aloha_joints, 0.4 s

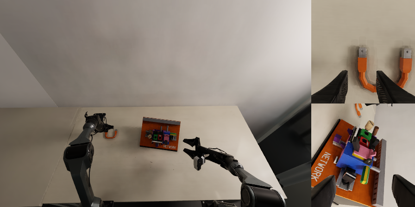R joints -7 84 -28 -84 -60 -35, 294 -159 179, 52 79 -34, 38 14 91, 70. L joints 11 122 -88 -4 47 10, 465 379 61, 26 2 -96, 6 -100 -1, 36. Camera -52 34 926, 67 -2 -74, -1 -100 2
[0.187, 2.135, -1.538, -0.064, 0.814, 0.173, 0.36, -0.121, 1.465, -0.490, -1.465, -1.051, -0.616, 0.70]

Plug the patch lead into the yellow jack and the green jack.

[0.188, 2.151, -1.530, -0.067, 0.791, 0.177, 0.36, -0.121, 1.465, -0.490, -1.465, -1.051, -0.616, 0.70]
